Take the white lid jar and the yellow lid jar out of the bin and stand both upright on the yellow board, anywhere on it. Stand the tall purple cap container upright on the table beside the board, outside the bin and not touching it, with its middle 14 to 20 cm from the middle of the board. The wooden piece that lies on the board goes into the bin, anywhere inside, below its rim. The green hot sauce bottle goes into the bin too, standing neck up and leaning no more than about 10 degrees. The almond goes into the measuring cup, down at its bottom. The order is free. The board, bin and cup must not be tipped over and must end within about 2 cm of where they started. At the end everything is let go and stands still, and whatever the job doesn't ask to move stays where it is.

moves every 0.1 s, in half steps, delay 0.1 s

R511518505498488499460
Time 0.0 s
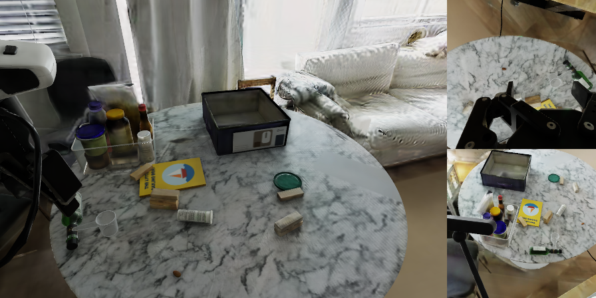C535 R440572314505599512407500536089e338489238

R521538511496478498460
R544570520495458497460
R561598526493444496460
R572616530490436497468
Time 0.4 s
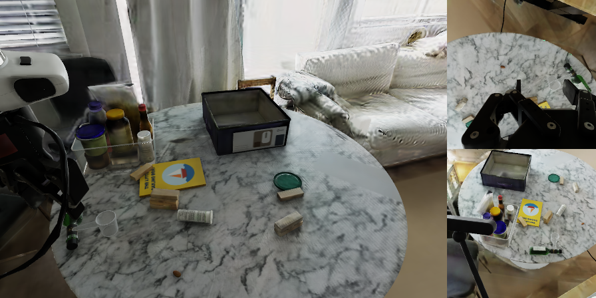C535 R443578316504599512402502521058e345486241

R580626531487430496478
R586628530487428496487
R593624529485428495500
R597622529484428496500
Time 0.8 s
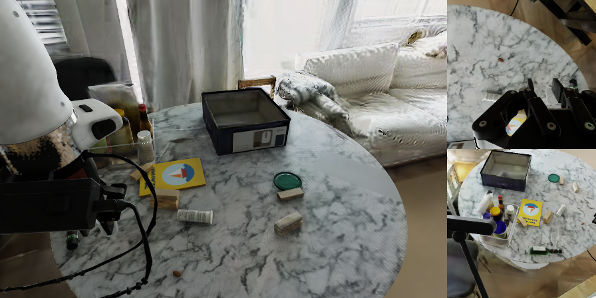C535 R450595320502599510401503490035e360480250

R599620530484428496500
R601620530484428496500
R602618529485428495500
R588586517486448493500
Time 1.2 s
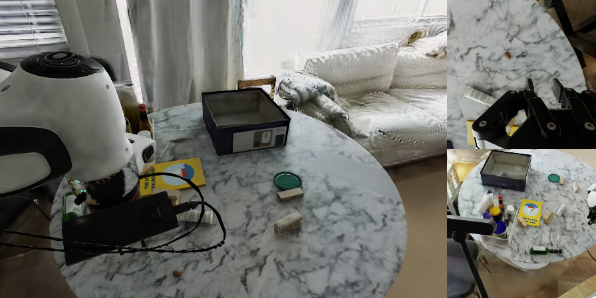C535 R460614326498600508413502451035e378478275

R583580513484452492500
R578576514487454494500
R567566518491458496500
R560560514493464496500
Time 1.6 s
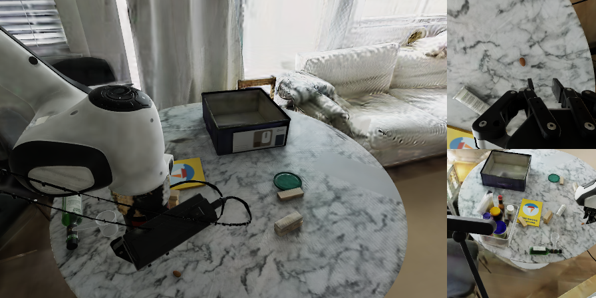C535 R469625328499600502426500432035e385482299

R545540509495476497500
R532522507499488497500
R523506507503494499500
R518498509
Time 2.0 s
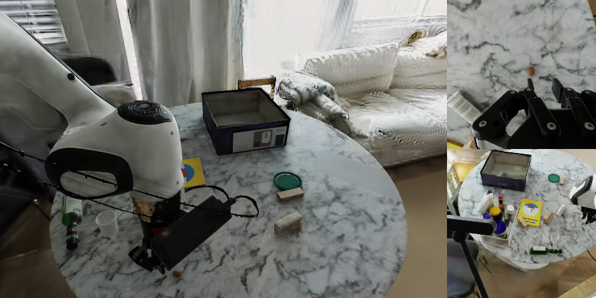C535 R472631328499600498433498426035e389487308

R516496508
R512496508
R511498510
R509498509
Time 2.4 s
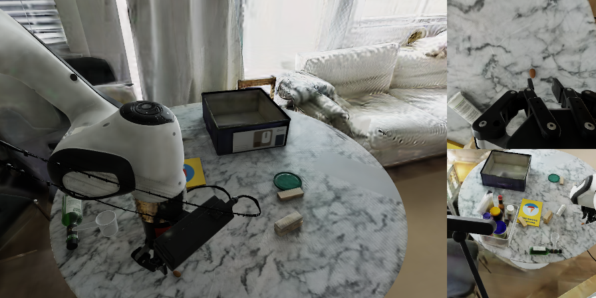C535 R473631328500600498433498425035e389487309

R509498509
R509498509
R509498509
R509498509
R510498507
R507498504
R504500502
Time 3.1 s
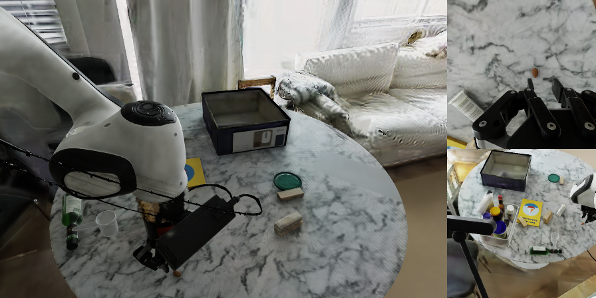C535 R474630329500600500434500425035e389487309

hold
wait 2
R504516502500486500500
R505530503500472500500
R506528501498474499500
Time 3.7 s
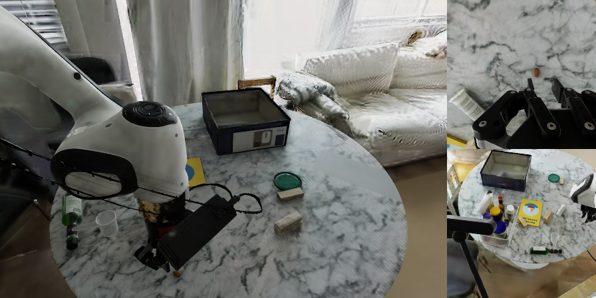C535 R474631330499600501436500423035e390488309

R510534498497484496500
R510534498497492496500
R509532500
R507530499
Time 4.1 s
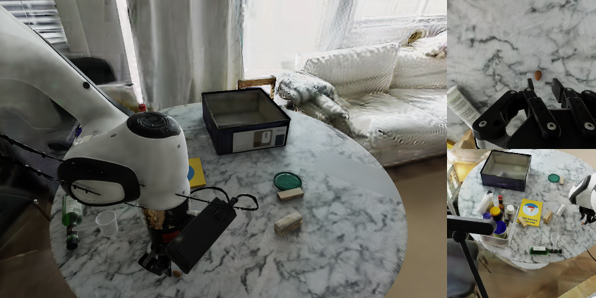C535 R474636330499600500443500418035e393490311

R510522498
R509518500
R509518500
R507518499
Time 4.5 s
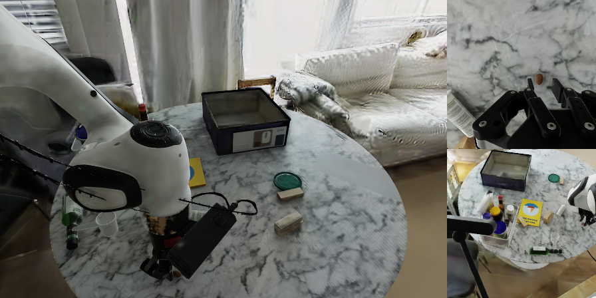C535 R474639330499600500444499417035e394492314

R507518499
R508514497
R507508499
R509502500
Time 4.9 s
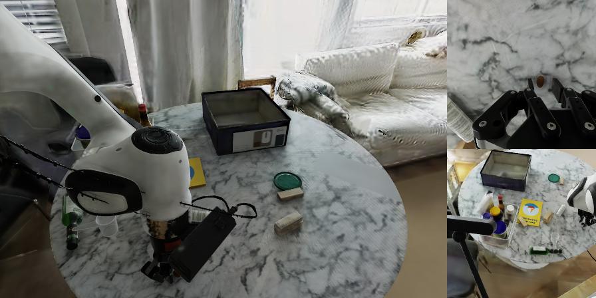C535 R474642330499600500444499417035e395493315

R507500499
R507500499
R507500499
R507500499
R506500501
R504500500
R504500500
R505500498
R505500498
R505500498
R505500498
R505500498499500497465
R504500500501500498465
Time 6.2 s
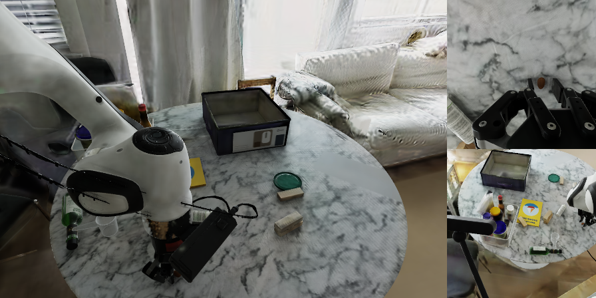C535 R475642330499600500444500417033e396493315

R503500499501500498467
R503500499501500498477
R501500498500500500487
R500500500500500500489
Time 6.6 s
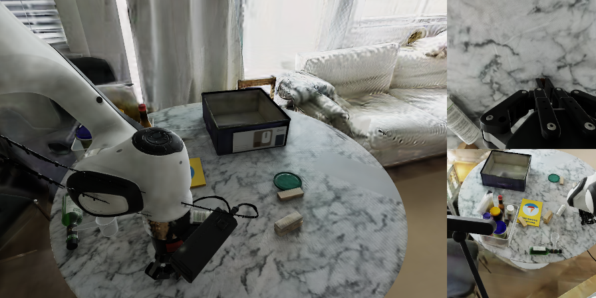C535 R475642329500600500444500417011e396493315

R500500500500500500489
R500500500500500500489
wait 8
R496476503
R494452504
R459428524
R423408542
R373412566
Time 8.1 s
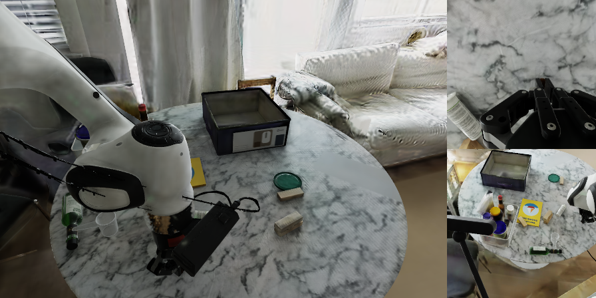C535 R475636332502600499445500417011e392490312

R335424579503504504490
R314438581504504506490
R309446577504504506490
R323452568503504504490
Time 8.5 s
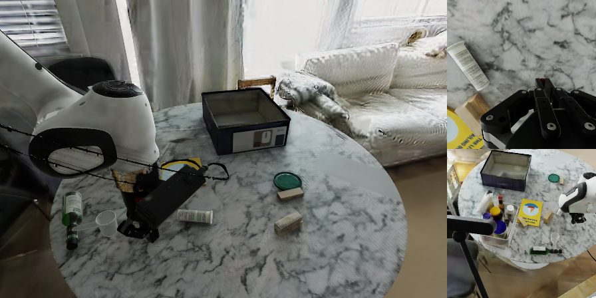C535 R458628345502600498445500416011e383483304

R335454563503504504490
R356464551503506504490
R375472540503504504490
R413496517
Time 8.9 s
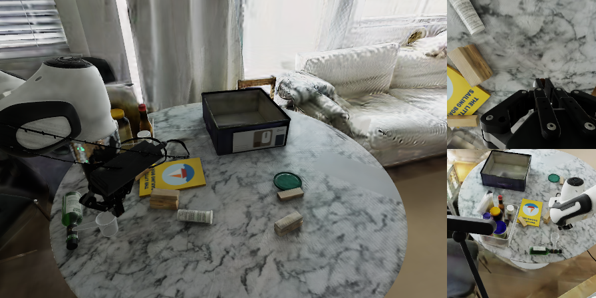C535 R434622358501600500445501417011e377479294

R445516499
R468528488
R481532488
R484528492
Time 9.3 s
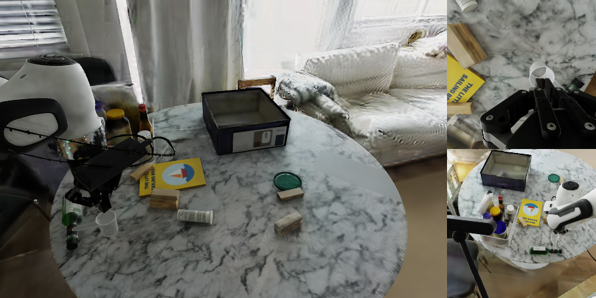C535 R429624359500600500444501417011e376478292

R485522495
R487514496
R486510497
R486508497
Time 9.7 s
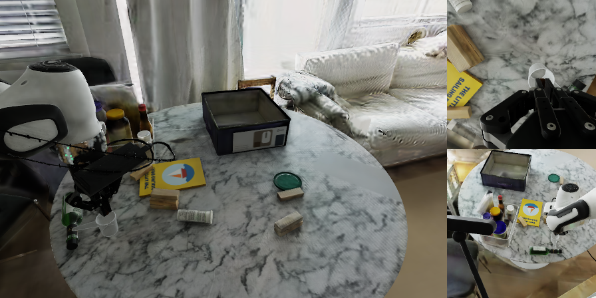C535 R429625359500600500444500417011e376479294

R486508497
R486508497
R486508497
R488506496
R494504495
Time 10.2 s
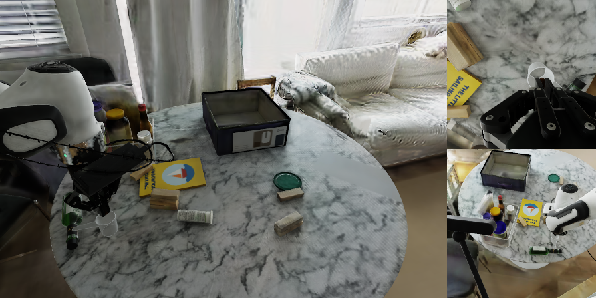C535 R428626359500600500444500417011e376479294

R498502495
R502500496
R502500496
hold
R502500496
R502500496
R502500496
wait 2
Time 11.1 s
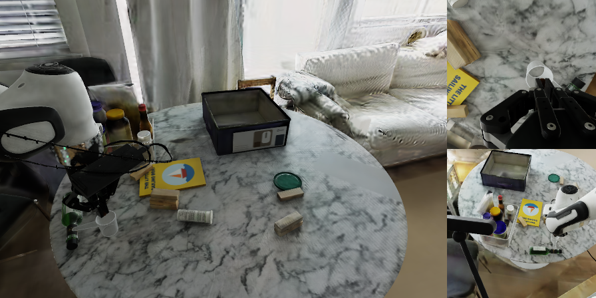C535 R427626359500600500444500417011e376479294

hold
hold
hold
hold
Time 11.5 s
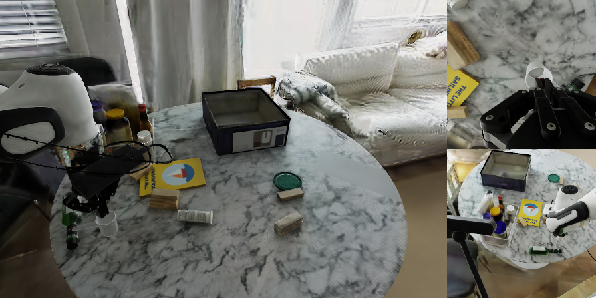C535 R428626358500600500444500417011e376479295

R502504501
R502510501
R504512500
R504518500
R506520501
R505518503
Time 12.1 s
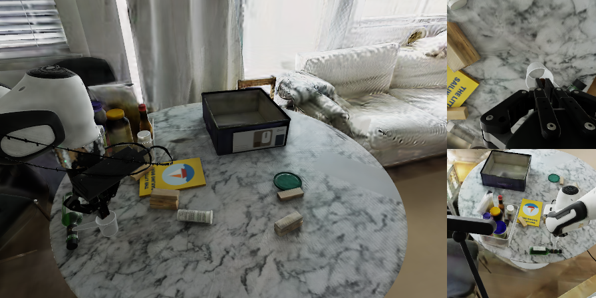C535 R428628358500600501443500418011e376479296

R505514503
R504508504
R504504506
R503502508
